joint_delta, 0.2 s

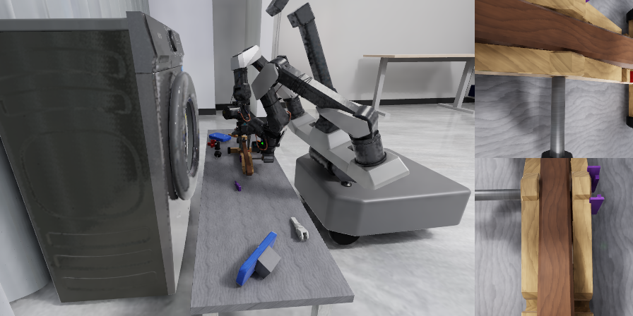R joints 35 122 -57 1 -4 -54, 268 -119 353, -2 15 -99, 100 -7 -3, 19. L joints -48 135 -41 -48 -13 -41, 194 -17 339, -1 -64 -77, -3 -77 64, 17. Camera 451 1023 770, -12 -92 -37, -99 13 -1

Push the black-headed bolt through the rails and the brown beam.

R502501496506503499481 L500500495499507498483
